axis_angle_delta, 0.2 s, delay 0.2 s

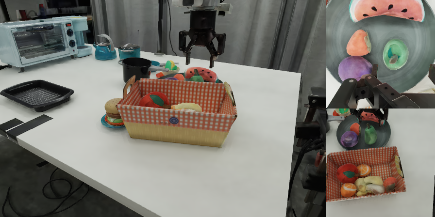R 536 -150 116, 0 0 -100, -99 11 0, 76. Camera 374 513 316, 35 -81 -47, -92 -40 -1

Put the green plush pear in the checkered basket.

position: 0.4 -0.1 -6.2; rotation: -0.04 0.59 0.81 0.3; gripper: 7.6
